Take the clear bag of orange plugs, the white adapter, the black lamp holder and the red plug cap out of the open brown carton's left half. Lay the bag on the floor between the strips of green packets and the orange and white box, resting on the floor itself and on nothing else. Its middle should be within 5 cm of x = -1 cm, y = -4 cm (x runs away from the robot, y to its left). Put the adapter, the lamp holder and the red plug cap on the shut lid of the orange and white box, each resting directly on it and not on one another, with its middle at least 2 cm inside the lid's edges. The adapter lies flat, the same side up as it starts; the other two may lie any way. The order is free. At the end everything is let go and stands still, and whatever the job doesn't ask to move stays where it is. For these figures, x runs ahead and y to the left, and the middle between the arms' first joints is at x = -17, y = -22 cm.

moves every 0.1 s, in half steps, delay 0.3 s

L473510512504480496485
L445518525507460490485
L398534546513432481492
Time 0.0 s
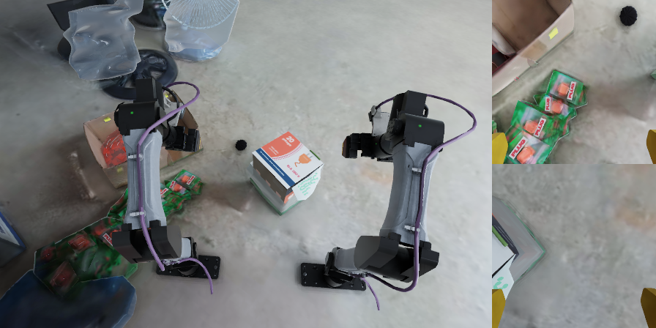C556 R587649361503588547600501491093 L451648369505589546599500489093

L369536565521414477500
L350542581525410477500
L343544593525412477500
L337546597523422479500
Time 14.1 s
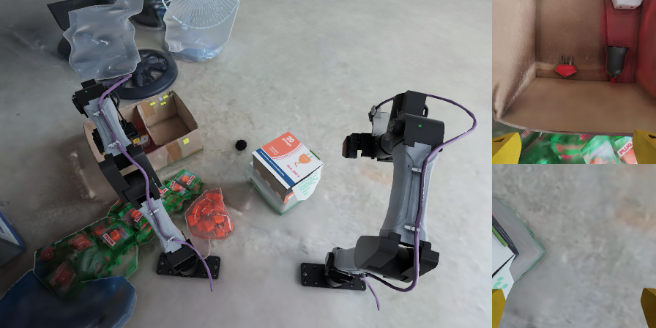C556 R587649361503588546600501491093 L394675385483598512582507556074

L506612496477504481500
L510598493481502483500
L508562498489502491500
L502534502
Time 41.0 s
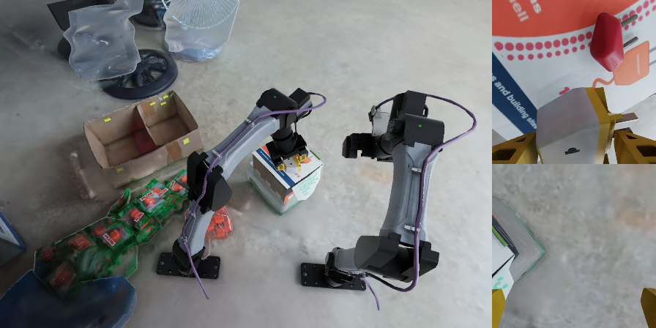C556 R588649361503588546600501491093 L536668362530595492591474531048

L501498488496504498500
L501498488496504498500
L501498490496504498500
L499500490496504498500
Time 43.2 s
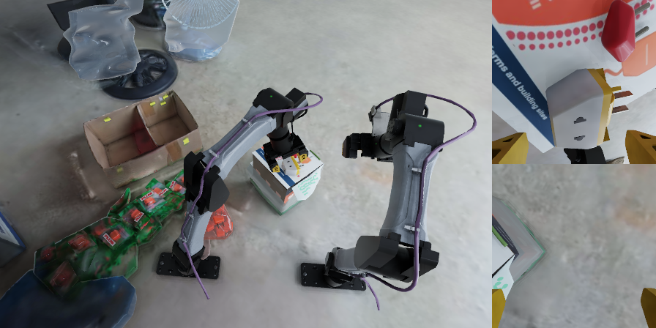C556 R588649361503588546600501491093 L532661361536593494589467532064

L326494548518470501500
L329502550522474501500
L331502550530482500500
L333498551538486500500
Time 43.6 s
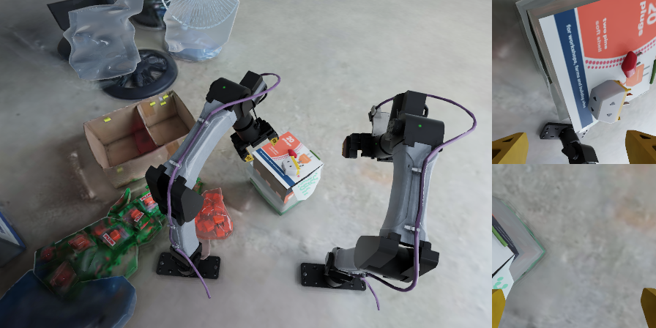C556 R588649361503588546600501491093 L510654365540592505581462545064

L333496555546492503500
L331496560550496507500
L329498562553502513500
L327498564553504519500
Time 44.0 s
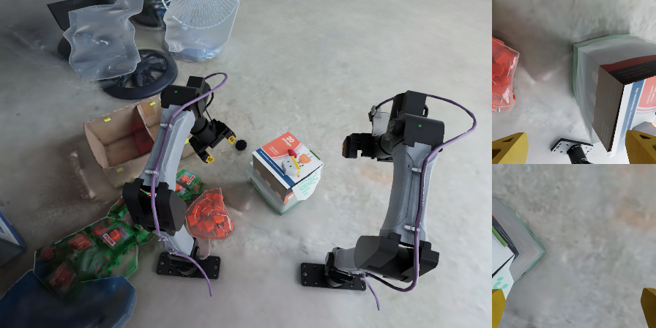C556 R588649361503588546600501491093 L476660370537592515571462559064

L325498564551508525500
L321500566550512527500
L318510568544514530500
L312514571540514532500
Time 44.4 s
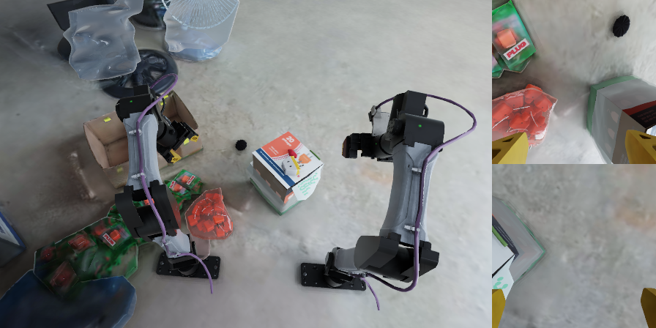C556 R588649361503588546600501491093 L449663374533589532568454557064

L308504573540512536500
L304496573540510538500
L314510573534506534500
L324528570526506529500
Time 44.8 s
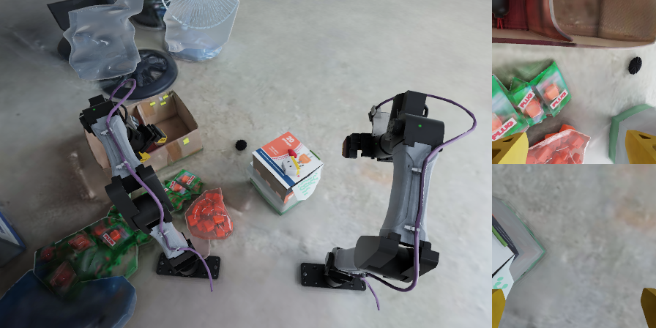C556 R588649361503588546600501491093 L425669379529587540570452553064

L372556567513506517500
L412572565504508508500
L467592558496512498500
L499602558492514494500
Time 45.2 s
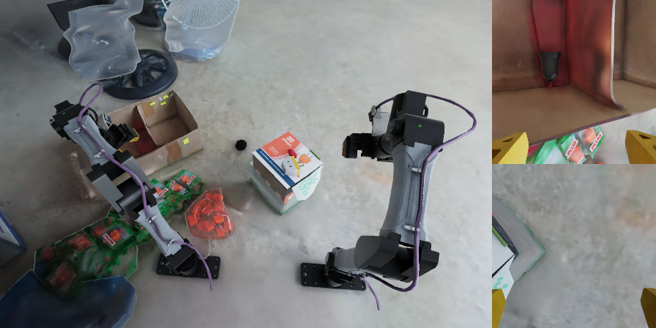C556 R588649361503588546600501491093 L399676387523585547574453548064

L515590553492514494500
L515576549496514496500
L496542536502508504500
L480514529506502508500
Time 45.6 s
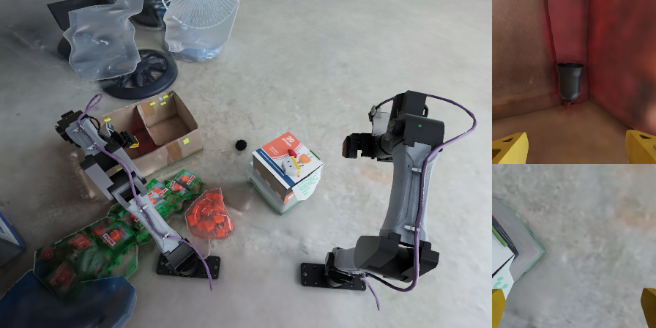C556 R588649361503588546600501491093 L398696393534586537573451548064

L473496526511500511500
L473494524511500511500
L473494524511500511500
L475494523511500511500
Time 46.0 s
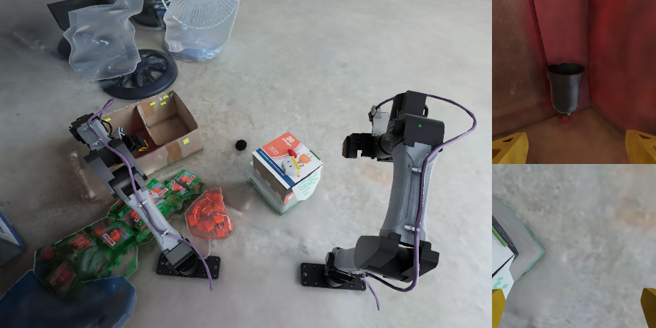C556 R588649361503588546600501491093 L400702395538586533573450547064

L477494521509500510500
L481496515506500508500
L488500507
L496504500
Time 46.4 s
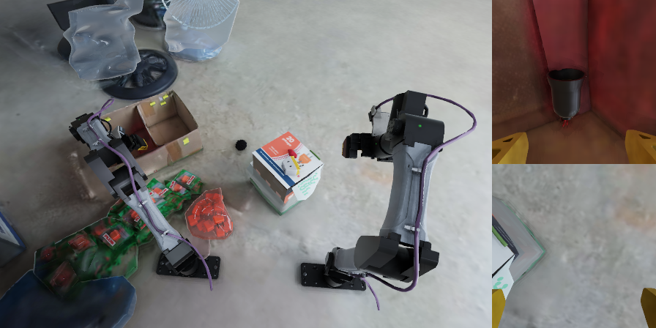C556 R588649361503588546600501491093 L399701397536586536574451545064

L498504498
L500506496
L500504496
L500502496
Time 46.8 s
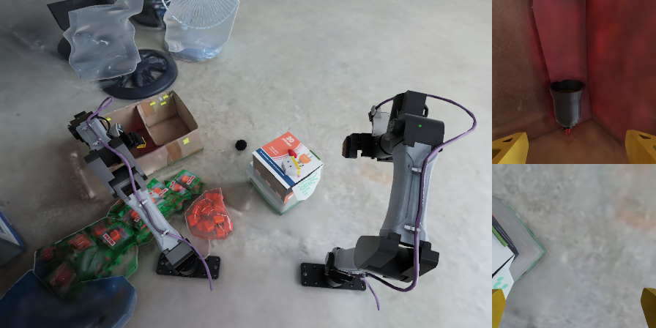C556 R588649361503588546600501491093 L398701398534586537575451544064

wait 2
L508520496494500496495
L514540493490500493495
L524564495485502489490
L534580496481504487490
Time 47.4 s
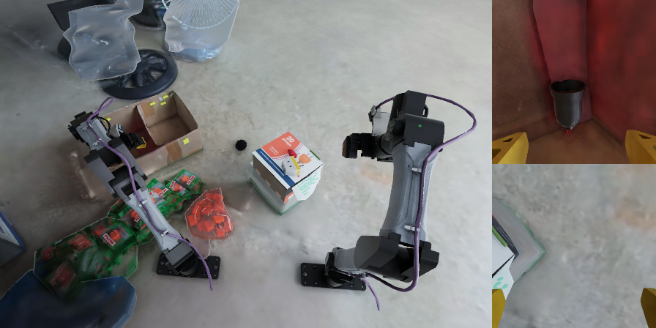C556 R588649361503588546600501491093 L398701398535586537575451544062

L538574502483506487492
L534560504485506491500
L528544502488504493500
L522534503492504494500
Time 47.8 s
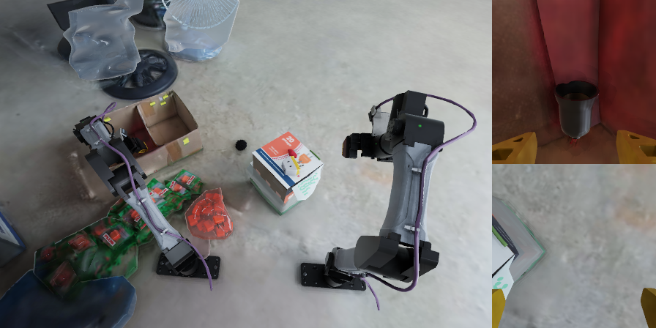C556 R588649361503588546600501491093 L400709398539586532573450546050

L514522501494502496500
L508512502
L506504500
L504500502
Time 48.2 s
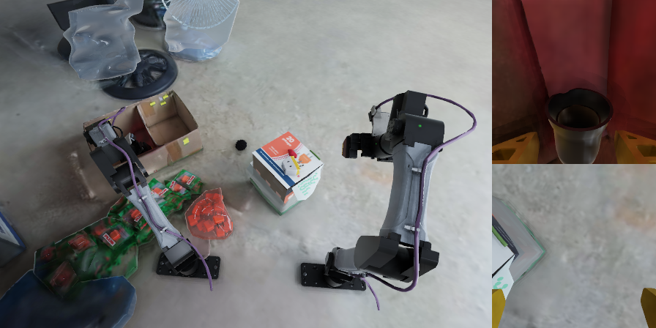C556 R588649361503588546600501491093 L404717399544586526573449546048

L504498502
L504498502
L504498500
hold
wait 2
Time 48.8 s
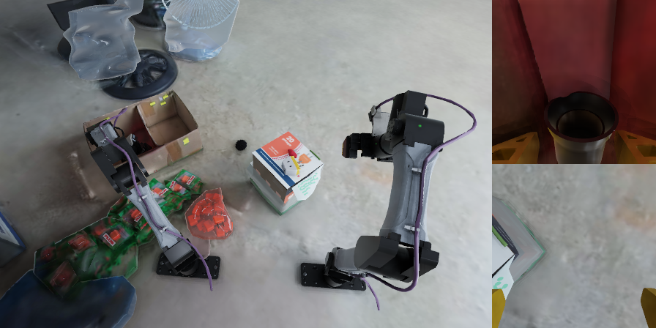C556 R588649361503588546600501491093 L404717399544586526573449546048

hold
L502500498498498500495
L500500498498498500495
L502500498498498500492
L502500498498500500492
L502498498500500500492
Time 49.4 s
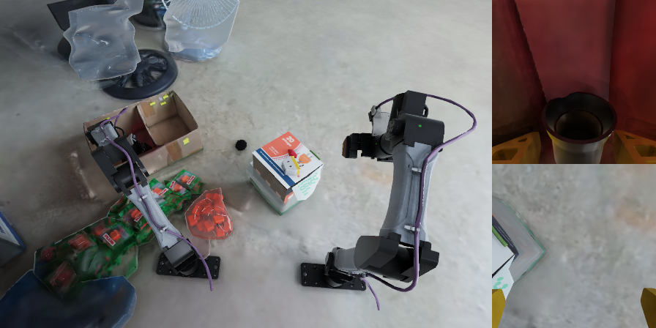C556 R588649361503588546600501491093 L404717399544586525573449546045

L502500498500500500492
L500500498500500500492
L500500498500500500495
L500500498500500500495
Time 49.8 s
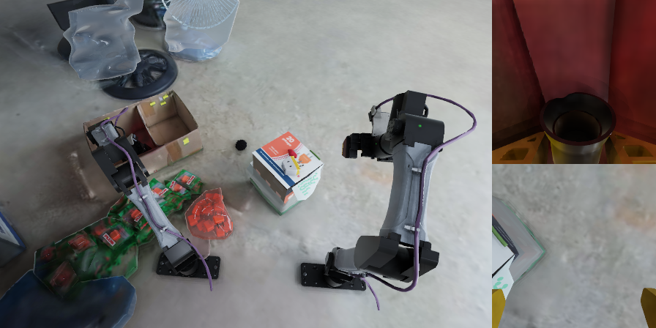C556 R588649361503588546600501491093 L405718400544586525573450546035

L500500498500500500506
hold
hold
hold
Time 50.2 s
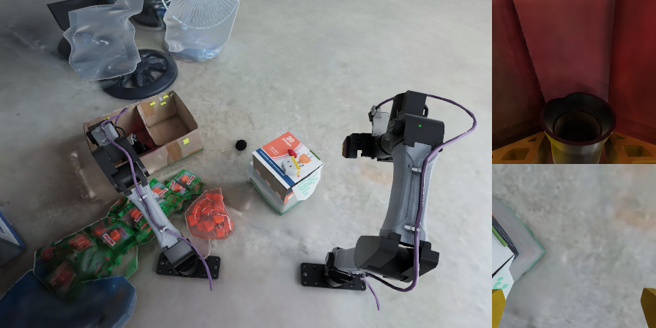C556 R588649361503588546600501491093 L405718400544586525573450546034

L488478493504496502500
L477456485506494506500
L461412478515490511500
L442368469521486517500
L430322468527488521500
L432298466529490520500
L460302468527500517500
L492316464523506513500
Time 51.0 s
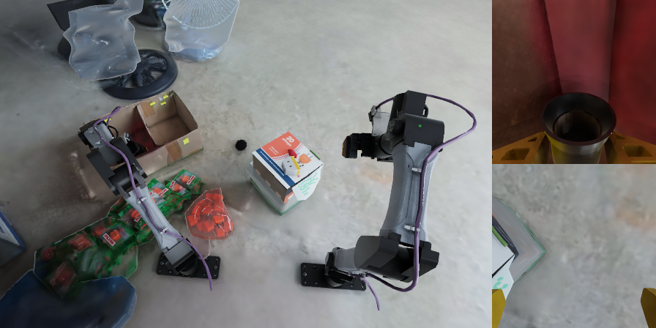C556 R588649361503588546600501491093 L399710397539587531572450548034

L554340463516514507500
L600354464514516505500
L648374468510520499500
L679394476508524496500
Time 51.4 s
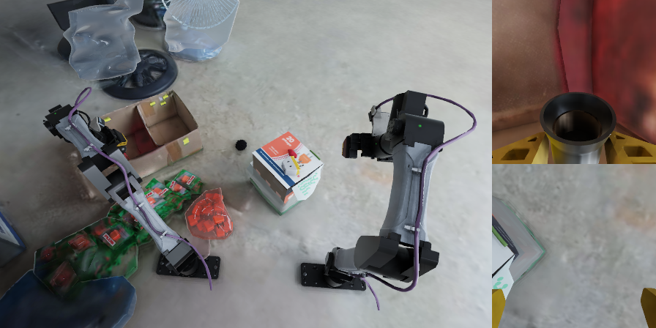C556 R588649361503588546600501491093 L389684393527586542575453546034

L689416481504522492500
L685434484501520490500
L679440482501518488500
L677440480501516490500
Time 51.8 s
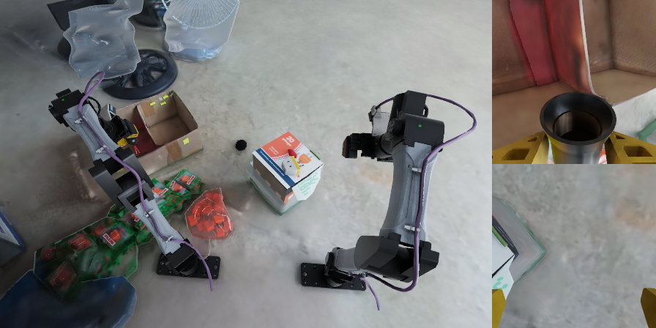C556 R588649361503588546600501491093 L409668389530586542581454536034

L677440480501516490500
L677442478501518490500
L673452476497518488500
L669462477495520488500
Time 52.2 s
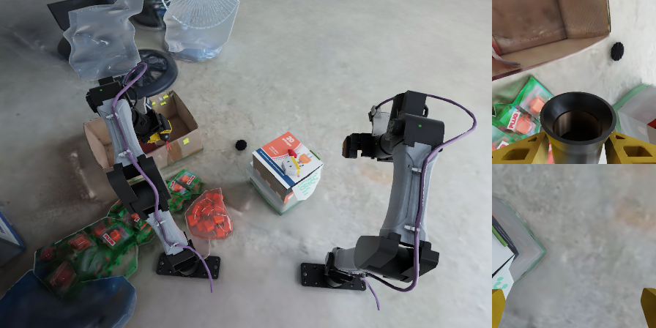C556 R588649361503588546600501491093 L443660387539585535584451524034

L669472477491522490500
L669474479491522490500
L667474483494524492500
L666480491496524494500
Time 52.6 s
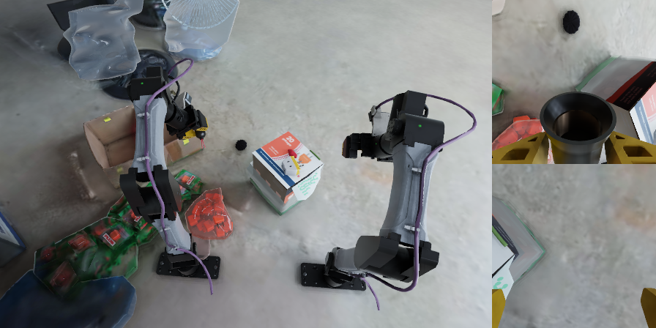C556 R588649361503588546600501491093 L469656385547584526585448513034

L664496497494526494500
L664506497494528496500
L646518500494526498500
L628528501494522500500
